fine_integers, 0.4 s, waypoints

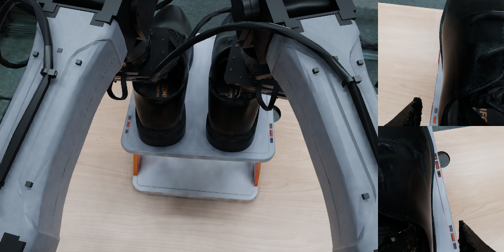R 309 -79 254, 41 -17 -90, -20 -98 9, 34. L 311 125 258, 43 14 -89, 14 -99 -8, 33. Camera -55 0 707, 52 6 -85, 11 -99 0
30898,-7851,25388,29278,-2700,6479,3353,31077,12515,25779,-29440,-1812,-6905,3263

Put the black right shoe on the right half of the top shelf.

29318,-7963,29070,29272,-2559,5987,3380,29637,12458,28915,-29522,-1701,-6054,3384
